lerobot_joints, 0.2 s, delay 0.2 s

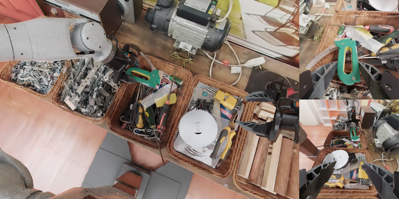R joints -131 51 88 -82 98 -32 69, 421 -245 220, 0 74 -67, 100 0 0, 71. L joints 160 41 -132 -93 -63 10 -35, 453 140 73, 14 -53 -84, -98 -16 -6, 51. Camera 185 -38 779, 26 12 -96, 41 -91 0
{"right_j1.pos": -130.6, "right_j2.pos": 51.2, "right_j3.pos": 87.8, "right_j4.pos": -82.3, "right_j5.pos": 98.2, "right_j6.pos": -32.5, "right_j7.pos": 69.2, "right_grip.pos": 91, "left_j1.pos": 159.9, "left_j2.pos": 41.0, "left_j3.pos": -132.4, "left_j4.pos": -93.0, "left_j5.pos": -62.7, "left_j6.pos": 10.4, "left_j7.pos": -35.1, "left_grip.pos": 65}

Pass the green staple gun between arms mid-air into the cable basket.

{"right_j1.pos": -130.4, "right_j2.pos": 52.1, "right_j3.pos": 88.2, "right_j4.pos": -83.6, "right_j5.pos": 98.2, "right_j6.pos": -32.0, "right_j7.pos": 67.8, "right_grip.pos": 91, "left_j1.pos": 158.2, "left_j2.pos": 40.4, "left_j3.pos": -132.5, "left_j4.pos": -93.6, "left_j5.pos": -62.8, "left_j6.pos": 11.3, "left_j7.pos": -36.3, "left_grip.pos": 13}
